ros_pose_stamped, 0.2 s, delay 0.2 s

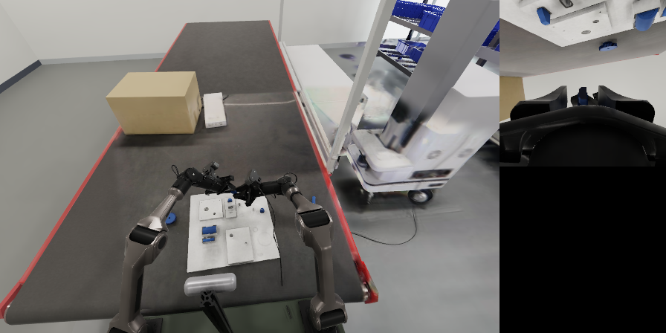R 473 -42 144, 17 89 -43, -96 25 14, 35. L 484 -17 162, 23 -67 -70, 10 74 -67, 20. Camera -122 -68 925, 69 -4 -72, -8 -100 -2
right_pose: {position: {x: 0.4731, y: -0.0421, z: 0.1443}, orientation: {x: -0.484, y: 0.693, z: 0.372, w: 0.384}}
right_gripper: {position: 0.0354}
left_pose: {position: {x: 0.4838, y: -0.0169, z: 0.1618}, orientation: {x: 0.006, y: 0.923, z: -0.364, w: 0.128}}
left_gripper: {position: 0.0196}

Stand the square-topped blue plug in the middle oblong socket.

right_pose: {position: {x: 0.4707, y: -0.0500, z: 0.1421}, orientation: {x: -0.485, y: 0.691, z: 0.371, w: 0.385}}
right_gripper: {position: 0.0355}
left_pose: {position: {x: 0.4837, y: -0.0169, z: 0.1620}, orientation: {x: 0.005, y: 0.923, z: -0.364, w: 0.128}}
left_gripper: {position: 0.0000}
